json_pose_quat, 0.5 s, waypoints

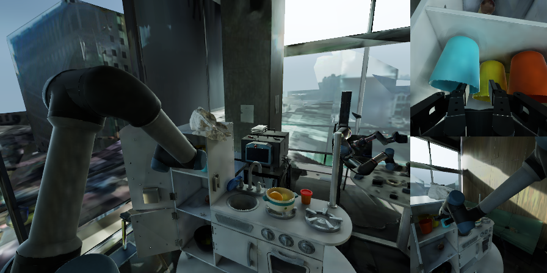R 669 279 243, 78 5 -63, -16 98 -11, 30. Camera -84 -367 585, 77 60 -24, 60 -80 -7
{"arm": {"position": [0.669, 0.279, 0.243], "rotation": [0.431, -0.094, 0.898, -0.015], "gripper": 0.030}}

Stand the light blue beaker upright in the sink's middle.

{"arm": {"position": [0.682, 0.279, 0.235], "rotation": [0.431, -0.093, 0.897, -0.016]}}
